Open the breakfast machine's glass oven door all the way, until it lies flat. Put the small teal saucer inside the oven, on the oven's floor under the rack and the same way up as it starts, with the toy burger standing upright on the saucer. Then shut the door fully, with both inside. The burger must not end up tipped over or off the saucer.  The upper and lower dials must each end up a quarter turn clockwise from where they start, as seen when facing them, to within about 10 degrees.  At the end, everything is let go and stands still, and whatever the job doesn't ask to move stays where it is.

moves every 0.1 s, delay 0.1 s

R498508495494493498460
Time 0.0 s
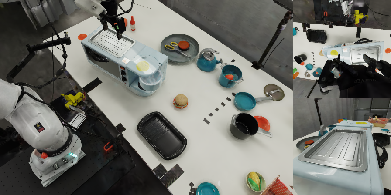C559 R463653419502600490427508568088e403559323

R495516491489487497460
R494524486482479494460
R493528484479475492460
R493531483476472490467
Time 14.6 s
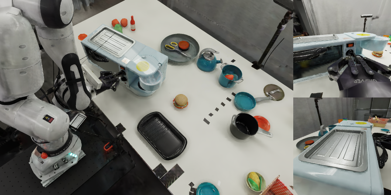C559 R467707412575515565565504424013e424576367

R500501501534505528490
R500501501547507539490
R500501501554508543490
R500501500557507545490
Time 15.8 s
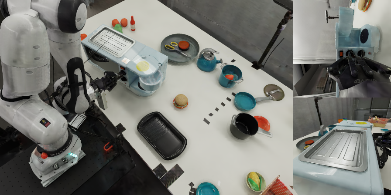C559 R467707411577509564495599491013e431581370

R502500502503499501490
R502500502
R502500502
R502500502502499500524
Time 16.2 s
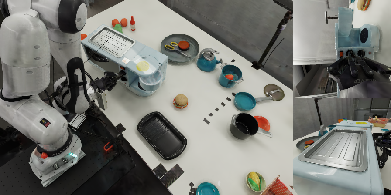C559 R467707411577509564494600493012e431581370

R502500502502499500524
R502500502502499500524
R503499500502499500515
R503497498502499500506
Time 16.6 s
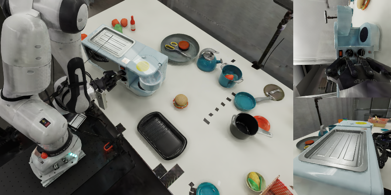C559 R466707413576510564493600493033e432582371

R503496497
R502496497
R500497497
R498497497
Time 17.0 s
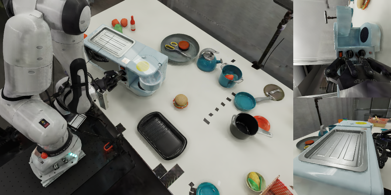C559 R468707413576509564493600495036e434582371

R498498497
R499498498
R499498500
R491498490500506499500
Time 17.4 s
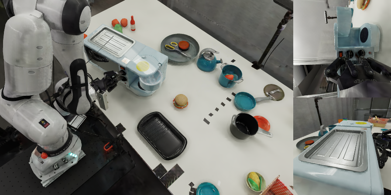C559 R467707412576509564493600495036e433582371

R482498480500513500500
R466492484497513503500
R452488494494509507500
R446482507492504510500
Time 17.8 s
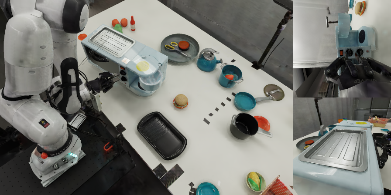C559 R461706408581510558491599495036e430581370

R446475513490501511500
R450470520489496508500
R454469525490493506500
R457472527490490503500
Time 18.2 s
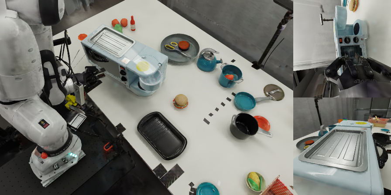C559 R443702413579524557480597487036e418571360

R458477529490488502500
R466484528491489501500
R473488528492491501500
R487496526494495502500
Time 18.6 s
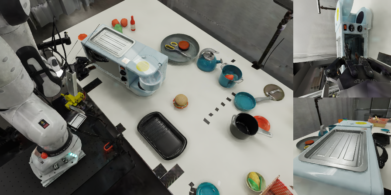C559 R433696421571529564481596477036e407563346

R497502525495497502500
R505508525496498502500
R511513524496500503500
R507515519496500503500
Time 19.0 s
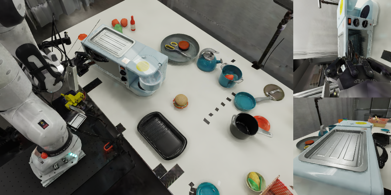C559 R433694427569529567483596476036e406563344

R502514514496501503500
R498511511496500502500
R496507509497500502500
R497505509
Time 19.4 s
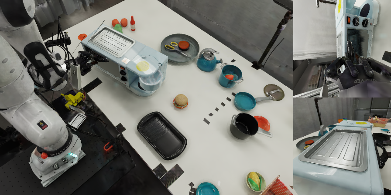C559 R435697429569531566482595474036e409564347

R497505508
R497505507
R497505505
R498504503
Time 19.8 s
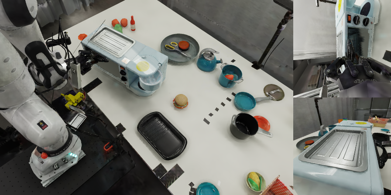C559 R434697431569532566482595474036e410564348

R498503501
hold
hold
hold
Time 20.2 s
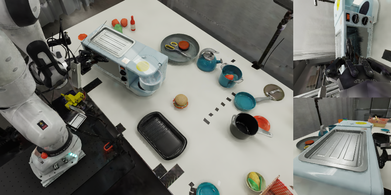C559 R434698431568534565480594472036e411565349

hold
hold
R500498499
R500498499
R500498499
R500498499
R500498499
R500498499
R500498499
R500498499
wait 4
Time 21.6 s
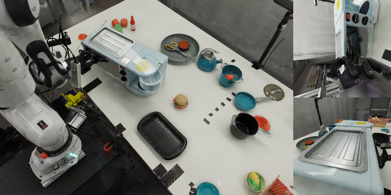C559 R434698431568534565480594472036e411564348

hold
hold
hold
hold
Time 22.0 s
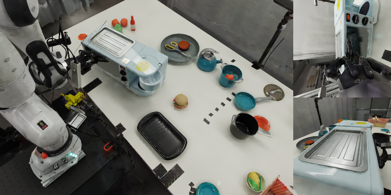C559 R434698431568533565480594472036e411564348

hold
R499500500500500500464
R500500500500500500464
R500500500500500500466
R500500500500500500476
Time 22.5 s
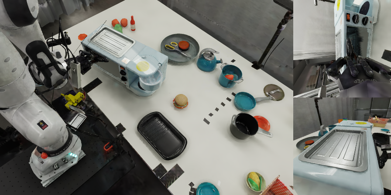C559 R434698431568533565481594472023e411564348

R500500500500500500479
R500500500500500500479
R500500500500500500479
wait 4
R494504491501500499490
R488507483503500498490
R482513474503500498490
R477518467504501498490
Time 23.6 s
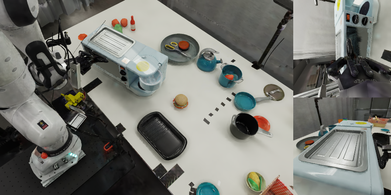C559 R433698430568532566482594473022e411565349

R479519469503501498490
R482519474503502499490
R488515482
R492511488
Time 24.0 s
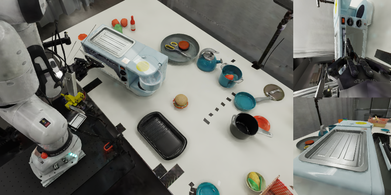C559 R428701423568528568484596476022e412567355

R494509491
R495508492
R493508491499502501528
R491507489499502501528
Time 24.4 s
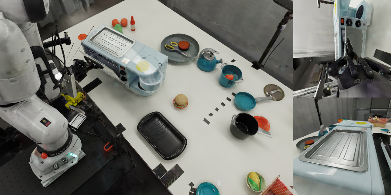C559 R428702422568527568485596476022e412568357

R492506490500502501540
R496503494500501500540
R501500497501502499540
R503499499501502499540
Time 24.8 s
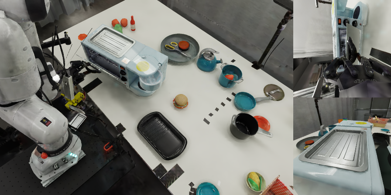C559 R425704420568530567483595475052e412569358

R503498499501502499532
R503498500501502499523
R503498500501502499514
R502499500501501499505
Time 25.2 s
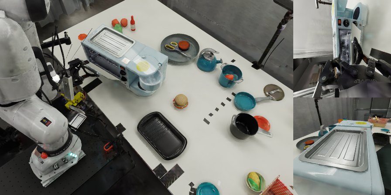C559 R425704420568529567483595476085e412569358

hold
hold
hold
R501499502
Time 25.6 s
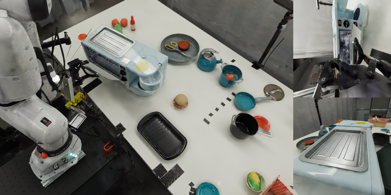C559 R426704419569528567484596476088e413570359

R500499502
R500499502
R500499502
R500500502
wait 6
R503505502492503504500
R506509503485505507500
R504517501476508511500
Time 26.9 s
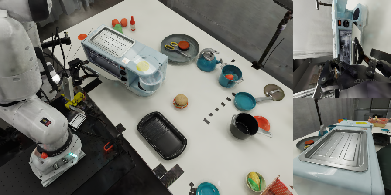C559 R426705420570532565481595474088e413569359

R501519499471509513500
R496522496468509513500
R492526495466508514500
R489531493466508513500
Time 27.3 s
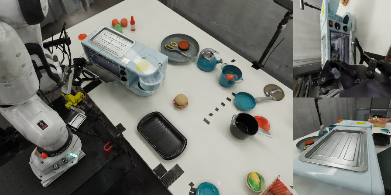C559 R427712419570556544466581452088e414567354

R488536493466509512500
R487540493469509508500
R486544494472509506500
R488541496476507503500
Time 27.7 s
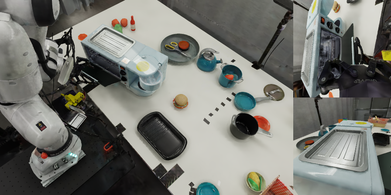C559 R425719417568571517454560434088e420570358

R487537497479507500500
R488528499482505499500
R489520501485504497500
R488511500490502498500
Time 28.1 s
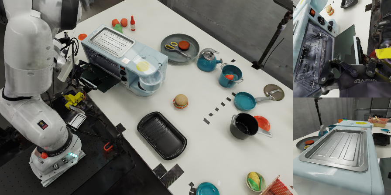C559 R423729415568573497448545428088e427580371

R487504499494501499500
R485496498497500499500
R483490496
R483482495
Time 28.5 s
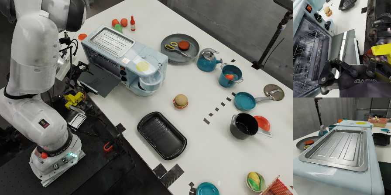C559 R420731414568572490446541426088e428584375

R485476495
R491478497
R496482499
R500487498
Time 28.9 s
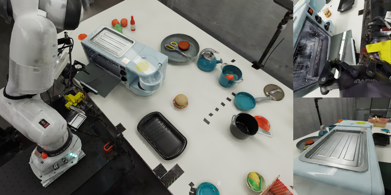C559 R415728413568572489445540426088e426583375

R502490497
R501491496
R501492496
R501492497
